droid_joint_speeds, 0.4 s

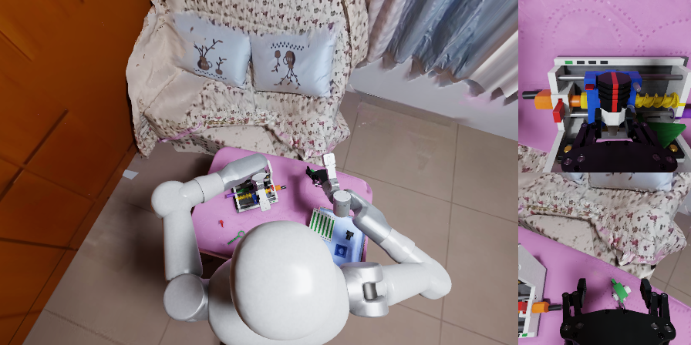R joints 9 60 -31 -125 76 29 -43, 467 -236 228, 82 10 -57, 13 -99 1, 69. L joints -83 12 111 -71 3 -18 -68, 420 27 101, -5 -1 -100, -20 98 0, 28. Camera 46 33 1262, 37 -1 -93, -7 -100 -2

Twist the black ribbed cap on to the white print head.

[0.00, 0.00, 0.00, 0.00, 0.00, 0.00, 0.00, 0.00, -0.11, -0.09, 0.20, 0.12, -0.15, -0.08, 0.13, 1.00]
